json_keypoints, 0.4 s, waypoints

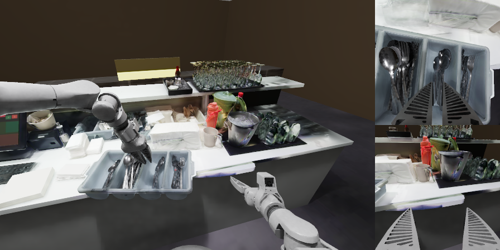R 363 -241 104, 90 0 -43, 0 -100 0, 119. L 435 220 150, 23 -23 -95, 7 -97 25, 21. Base. Camera -116 23 662, 87 0 -50, 0 -100 0
{"right": {"points": [254.6, -240.1, 156.1, 363.1, -171.1, 104.2, 362.5, -310.0, 104.4]}, "left": {"points": [408.2, 247.1, 263.6, 436.8, 200.3, 155.0, 433.8, 239.6, 144.9]}, "base": [0.0, 0.0, 0.000]}

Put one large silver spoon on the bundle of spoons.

{"right": {"points": [254.6, -240.0, 156.0, 363.0, -171.1, 104.0, 362.5, -309.9, 104.3]}, "left": {"points": [388.9, 365.9, 247.2, 426.7, 321.9, 140.1, 420.5, 361.9, 129.7]}, "base": [0.0, 0.0, 0.001]}
